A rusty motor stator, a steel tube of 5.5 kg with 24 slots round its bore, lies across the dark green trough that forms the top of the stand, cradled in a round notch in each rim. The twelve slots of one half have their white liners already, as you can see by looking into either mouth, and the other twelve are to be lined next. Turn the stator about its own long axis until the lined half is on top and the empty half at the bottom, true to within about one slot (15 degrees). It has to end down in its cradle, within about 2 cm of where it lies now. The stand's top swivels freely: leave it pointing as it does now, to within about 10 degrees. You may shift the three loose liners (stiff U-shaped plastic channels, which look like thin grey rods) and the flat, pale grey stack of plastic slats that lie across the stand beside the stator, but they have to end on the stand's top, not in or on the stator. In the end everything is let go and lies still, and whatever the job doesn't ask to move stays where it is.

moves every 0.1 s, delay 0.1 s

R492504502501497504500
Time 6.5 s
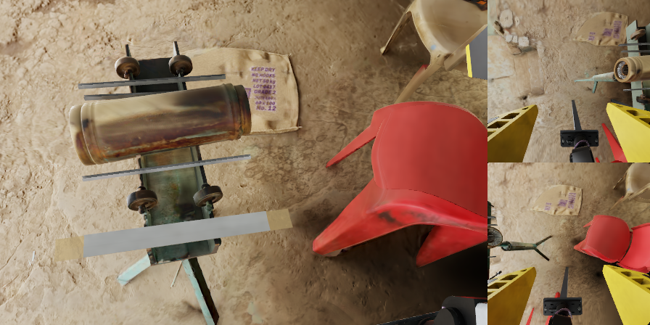C561 R584567326492587548598499519095 L411571290493590544598499519094

R484508504502494508500
R462518509507486518500
R444523513514479527500
R429525518521471533500
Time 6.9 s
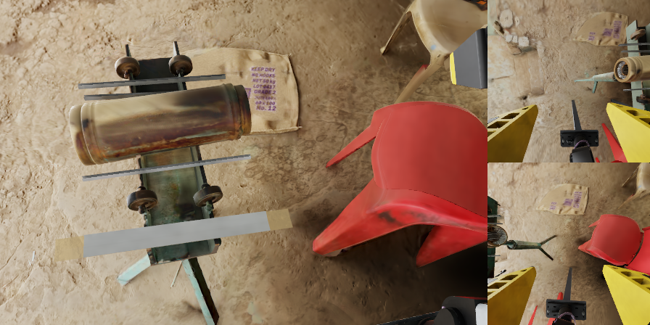C561 R578576326478586546596511526095 L411571290493590544598499519094

R420519523528466536500
R417514528533462536500
R417509528537459536500
R419504526540457534500
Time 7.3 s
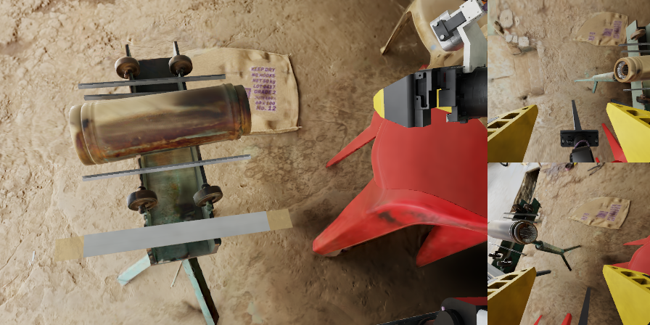C561 R556591329437564545575534556095 L411571290493590544598499519094

R422503523541455533500
R425503517542453531500
R429503511543452530500
R437500503541455527500
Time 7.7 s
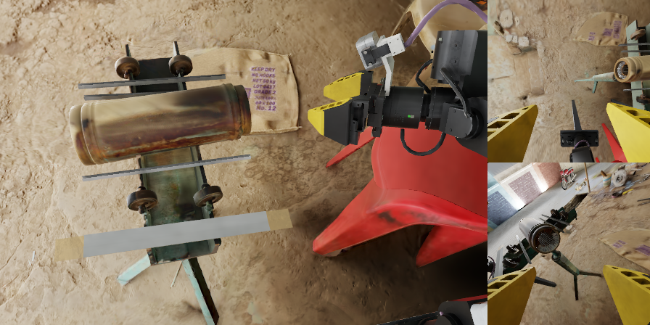C561 R536602334411535529541536584095 L411571290493590544598499519094

R445500496539457524500
R460492492533466519500
R472486493527474515500
R486484493520484510500
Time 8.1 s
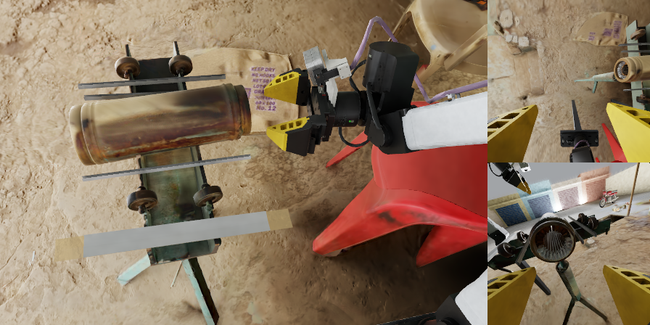C561 R520609335401511499501518598095 L411571290493590544598499519094

R493488494513490506500
R497493496508494504500
R497496497505495502500
R497497498503496502500
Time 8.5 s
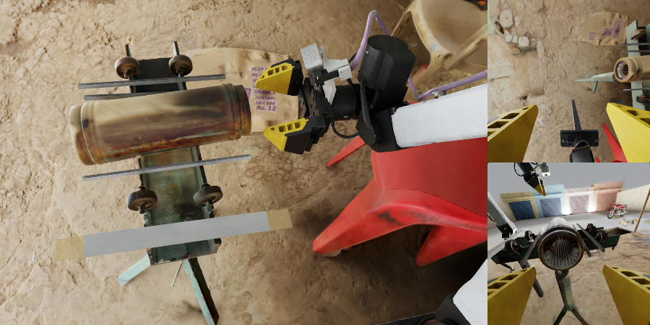C561 R518606333401505491491504600095 L411571290493590544598499519094

R497499498501497501500
R498501498
R498501499
hold
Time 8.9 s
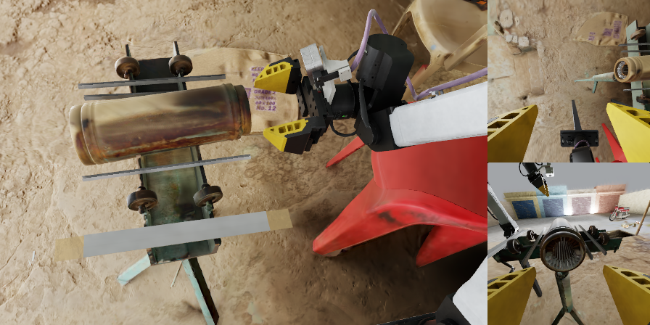C561 R517606333401504489489503599095 L411571290493590544598499519094

hold
hold
hold
R497499498495500499500
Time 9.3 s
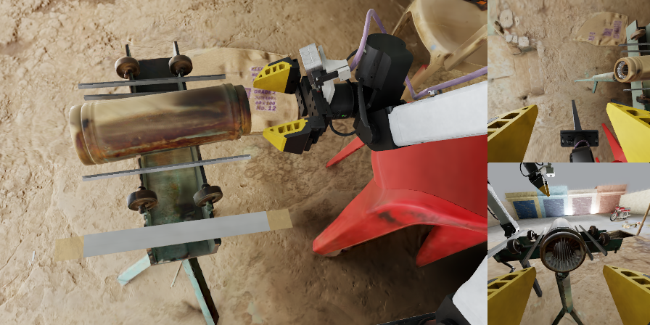C561 R517605333401504488488503599095 L411571290493590544598499519094

R495498496491499499500
R493497495487499498500
R495497497490499499500
R495497498489500498500
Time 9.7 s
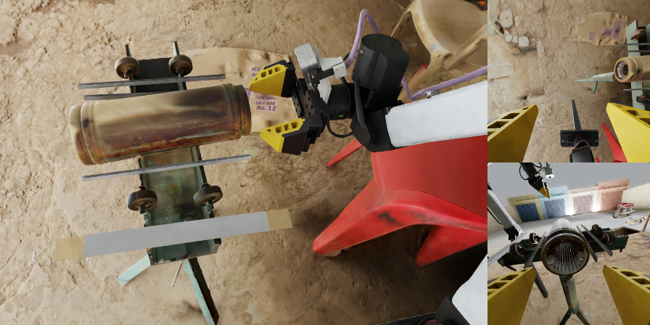C561 R515605332401504486487511599095 L411571290493590544598499519094

R494497499488500498500
R492498498486499498500
R494498499488500498500
R498500501492501499500
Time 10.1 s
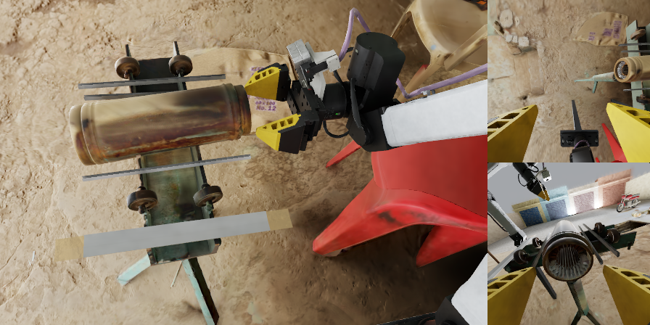C561 R513605331401504484485522597095 L411571290493590544598499519094

R500500502496501499500
R501500502
R501500502
R501501502
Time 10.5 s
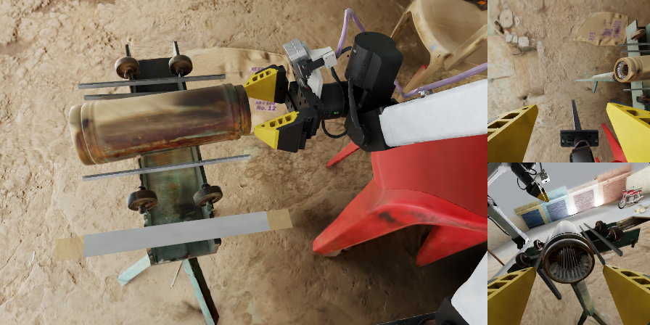C561 R513604331401504484485526595095 L411571290493590544598499519094

R501501502
hold
hold
hold
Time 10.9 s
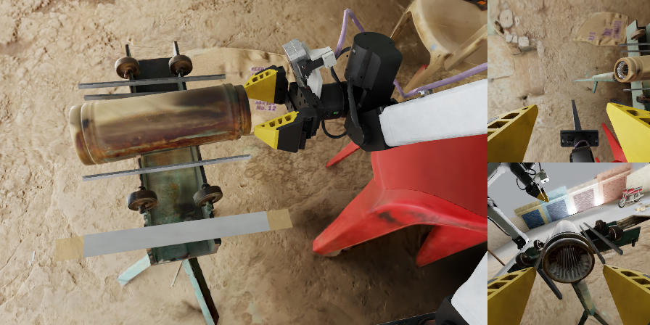C561 R513605331401504484485528595095 L411571290493590544598499519094

hold
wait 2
R494499499502499501500
R489499498
R484499498502497501500
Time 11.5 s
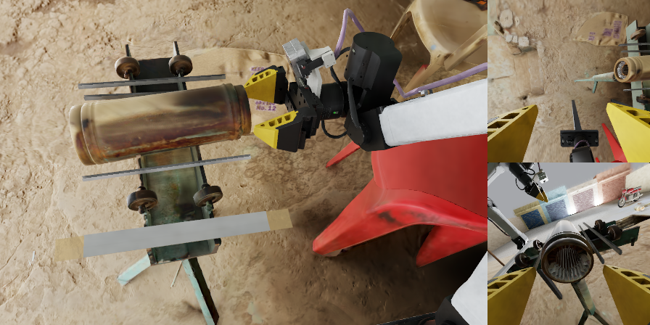C561 R512604331401504484486526595095 L411571290493590544598499519094

R481501497502496501500
R486501498501497500500
R488501498500497500500
R489501498
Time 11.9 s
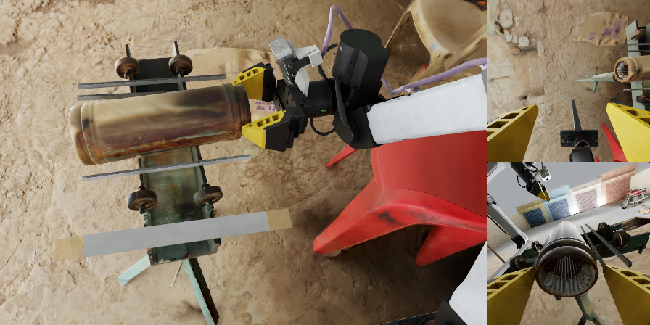C561 R508604330402504481482524595095 L411571290493590544598499519094

R488502497500497500500
R490504496
R496505496
R500506496498499499500
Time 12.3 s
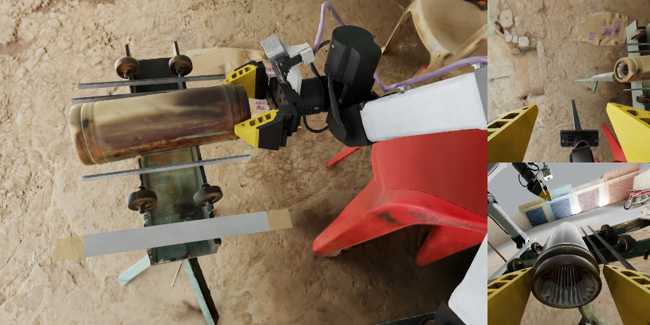C561 R505604330402504479480523595095 L411571290493590544598499519094

R502505497504499501500
R503505497511499502500
R503505497519499504500
R502505497525498506500
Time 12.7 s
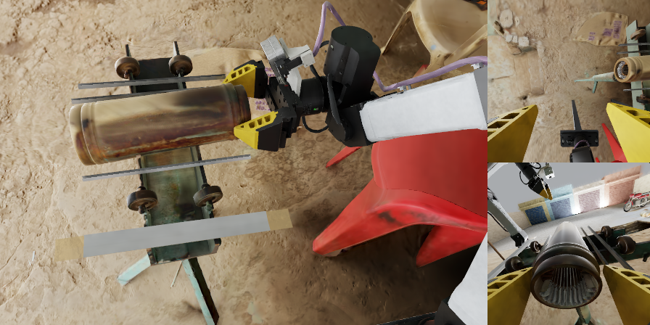C561 R505604330402504479479515597095 L411571290493590544598499519094

R502504496537498508500
R502504496547497511500
R502504496555497513500
R501504496559497514500
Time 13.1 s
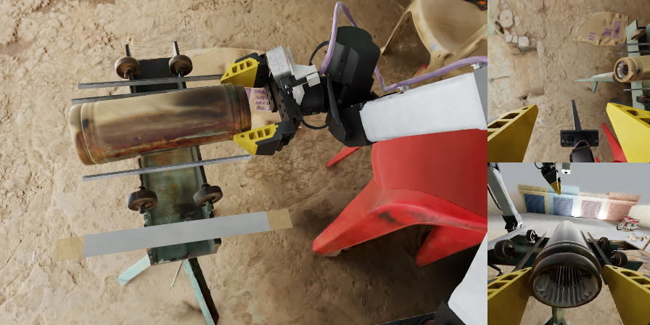C561 R505604329403503478478474594095 L411571290493590544598499519094

R501504496560497514500
R501505496560497514500
R501506497549498511500
R501506498538499508500
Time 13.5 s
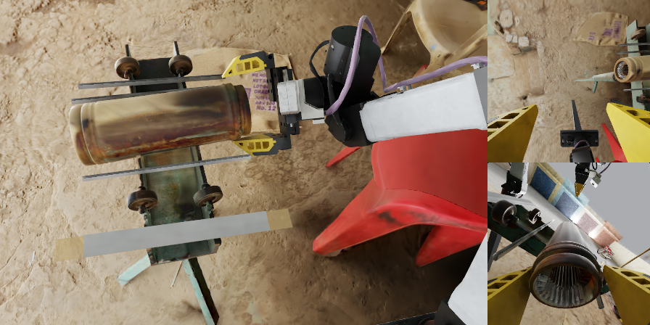C561 R505604328403502476481430569095 L411571290493590544598499519094

R501506498523500505500
R501506498512500502500
R501505498505500501460
R502505498501500500460
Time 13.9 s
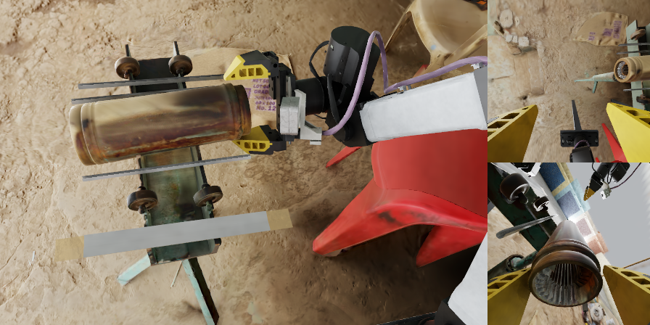C561 R505606328403502476486414549085 L411571290493590544598499519094

R501501499501500501460
R501501499501501500460
R501501499501501500460
R502501500494501499490
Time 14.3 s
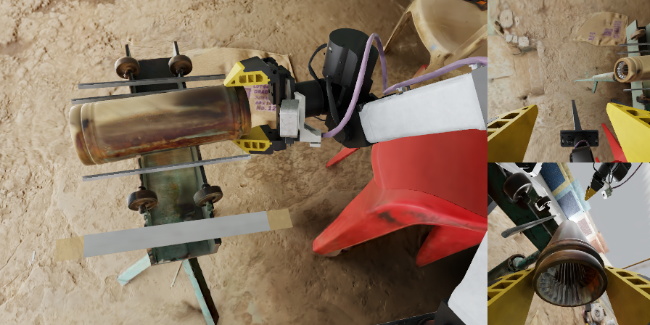C561 R505606328403502476486414549085 L411571290493590544598499519094

R504501501486502497490
R504501501473502494490
R504501502459503491490
R504501502447503488490
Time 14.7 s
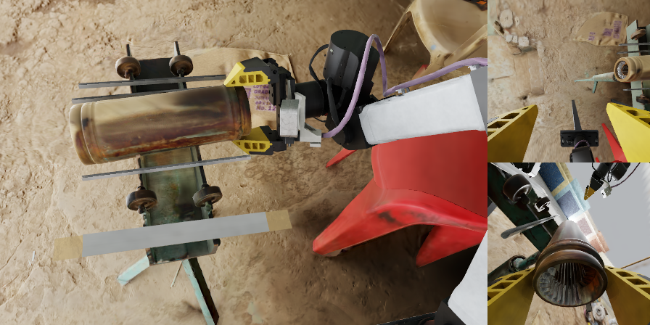C561 R505606328403502476485417553085 L411571290493590544598499519094

R504500502440503486490
R503500503435503485490
R503500503433503484490
R503500503432503484490
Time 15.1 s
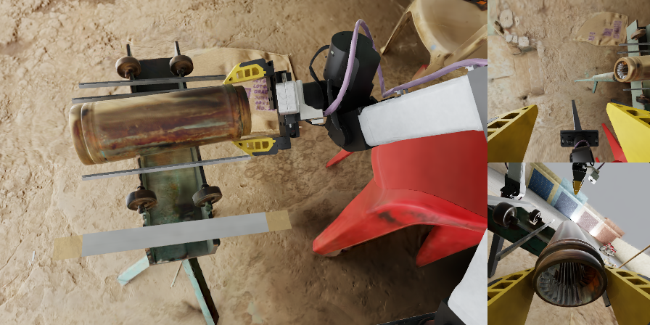C561 R505605328403502477479450584085 L411571290493590544598499519094

R503500503432503484490
R503500503432503484490
R504500503431503484490
R503500503433503484490
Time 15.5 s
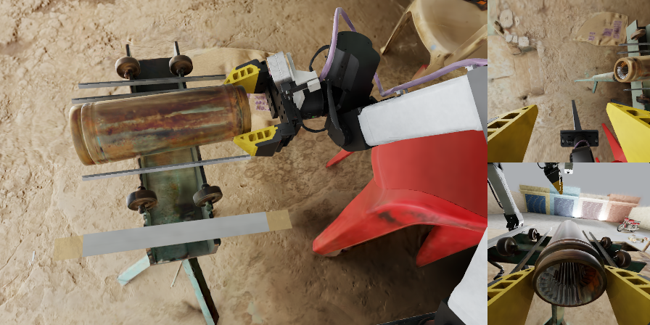C561 R505605328403503477477492597085 L411571290493590544598499519094

R503500503432503484490
R503500503433503484490
R503500503431503484490
R503500503432503484490
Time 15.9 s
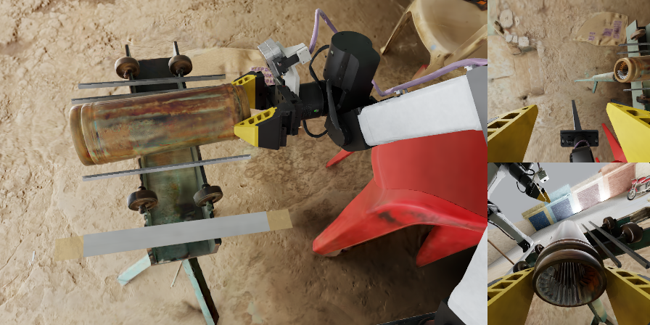C561 R505605329403504477481541589085 L411571290493590544598499519094

R503500503431503483490
R503500503433503484490
R504501503432503483490
R503500503432503484490
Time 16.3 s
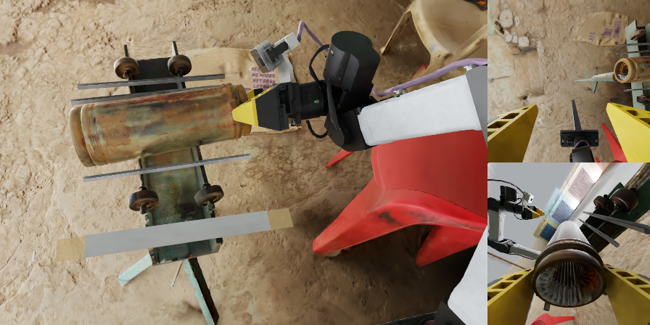C561 R505605329403504477491584554085 L411571290493590544598499519094

R504501503431503483490
R504501503431504483490
R504501503432503484490
R504502503430503483490
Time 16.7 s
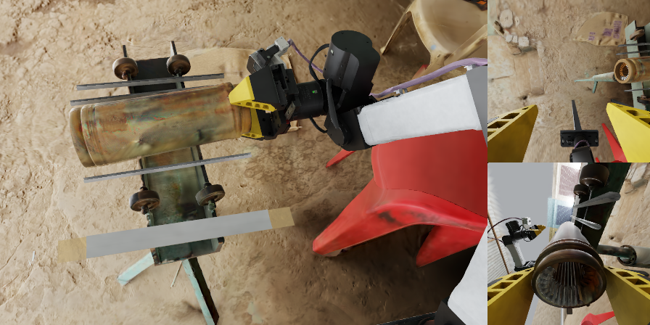C561 R505605330403505477502599515085 L411571290493590544598499519094

R504502502431503483490
R504502502437503485490
R505502502444502487490
R505502502456502489490
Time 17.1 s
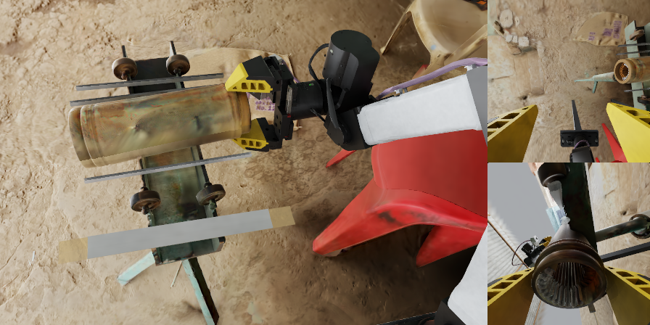C561 R504606330403505476514593465085 L411571290493590544598499519094

R505502502467502492490
R505502502475502494490
R505502503478502494490
R505502503481502495490
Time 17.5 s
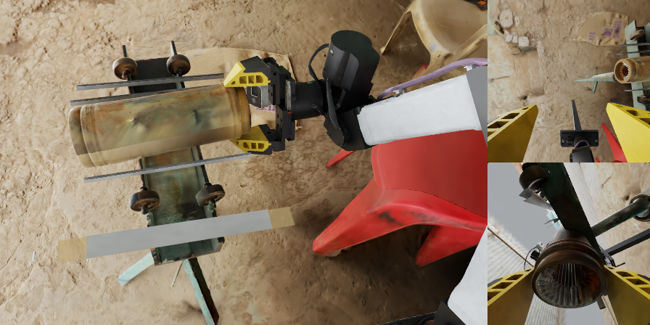C561 R504606330403505475516587454085 L411571290493590544598499519094

R505502503482501495490
R504503503483501495490
R504502503484501496490
R504502502486501496490
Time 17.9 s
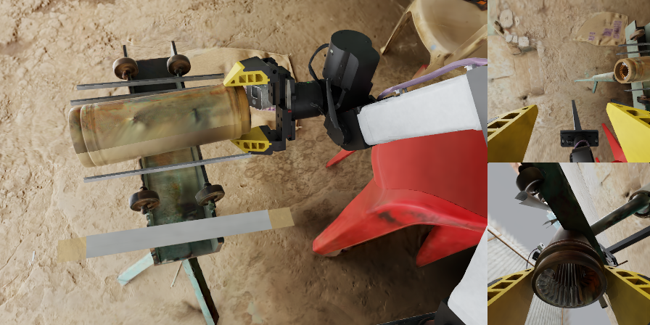C561 R504606330403505475518585450085 L411571290493590544598499519094

R504502502488501497490
R504502502490501497490
R504502502491501497490
R504502502492501498490
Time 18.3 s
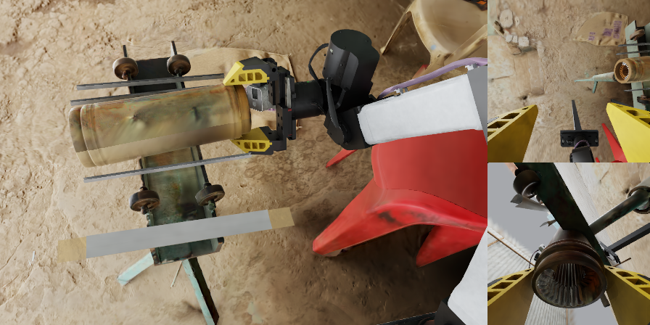C561 R505606330403505475519582446085 L411571290493590544598499519094

R504502502493501498490
R504502502494501498490
R505502501501501500514
R507503501508501501510
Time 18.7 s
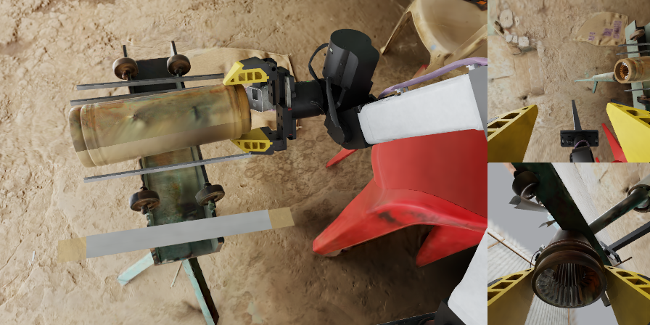C561 R505606330403505475519582445085 L411571290493590544598499519094

R516503502507503501509
R519498499513503503500
R523491497517504504500
R528485499520505505500
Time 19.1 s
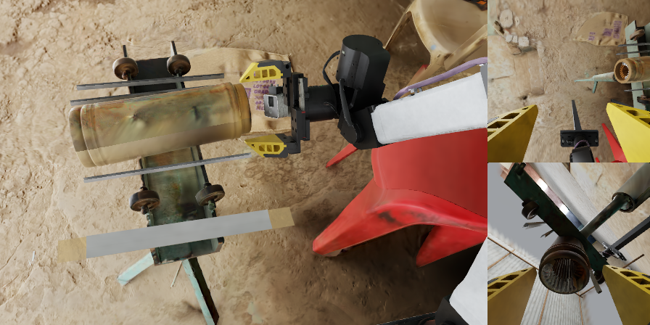C561 R513610333402508483517572433093 L411571290493590544598499519094

R524480501522504505500
R516479501522502505500
R503481497522498504500
R496486493521496504500
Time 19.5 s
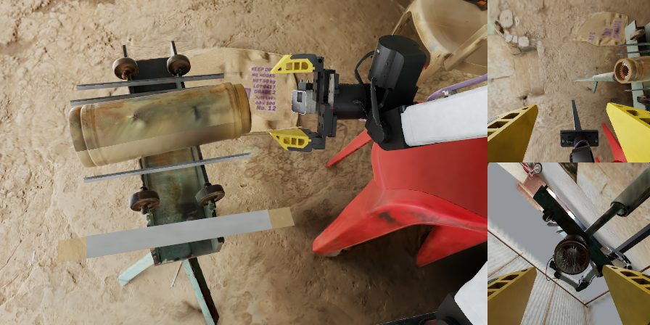C561 R523607338400507493510573433093 L411571290493590544598499519094

R492489490520495503500
R492489490520495503500
R492489490520495503500
R492489491521495503500
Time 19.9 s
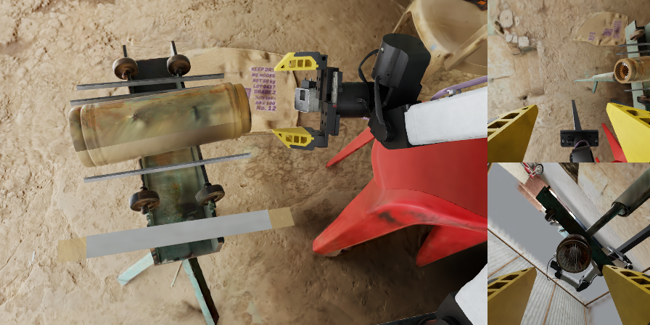C561 R523607337400507493510574433093 L411571290493590544598499519094

R492490492520495503500
R494493494517496503500
R497495497513498502500
R499497499510499502500
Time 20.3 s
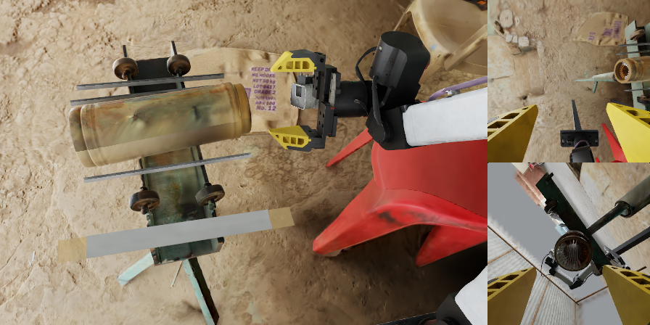C561 R521604335401506490511581443093 L411571290493590544598499519094

R500499501506500501500
hold
hold
hold
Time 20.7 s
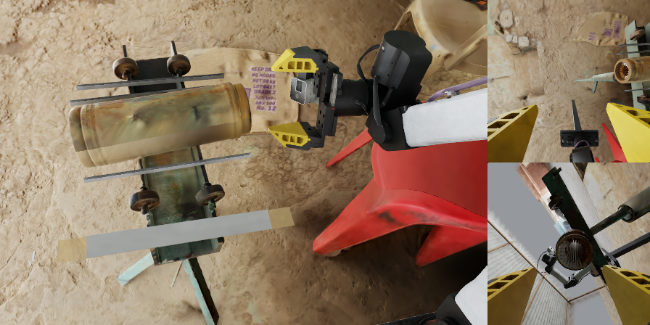C561 R521604335401505490510585449093 L411571290493590544598499519094

hold
hold
hold
hold
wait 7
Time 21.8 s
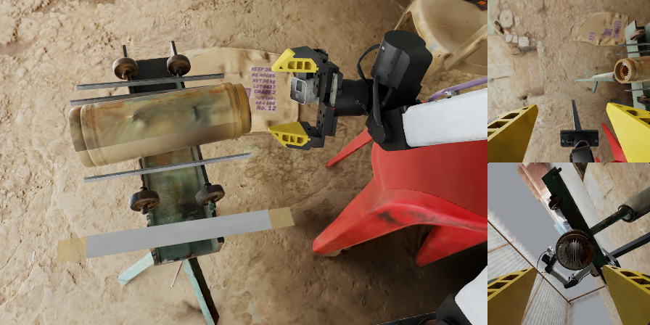C561 R521604335401505490510585448093 L411571290493590544598499519094

hold
hold
hold
hold
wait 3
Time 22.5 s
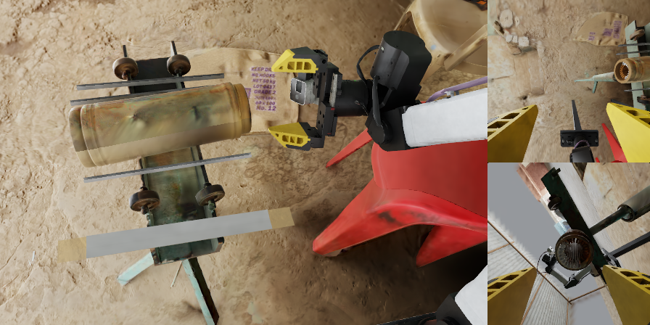C561 R521604335401505490510585448093 L411571290493590544598499519094

done
